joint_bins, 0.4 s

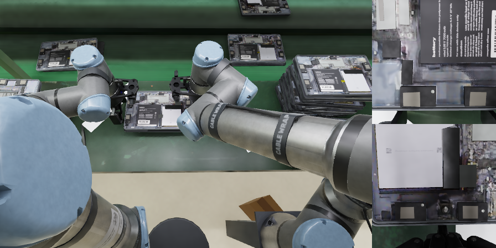R joints -45 -107 -118 -43 93 -46, 449 -34 39, 0 6 -100, 100 0 0, 0. L joints -78 -100 -129 -42 87 101, 448 245 29, 0 -6 -100, -100 0 0, 88. Camera 66 17 761, 41 -2 -91, -2 -100 1

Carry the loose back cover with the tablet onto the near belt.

122 120 141 123 128 122 0 126 119 141 125 128 126 254
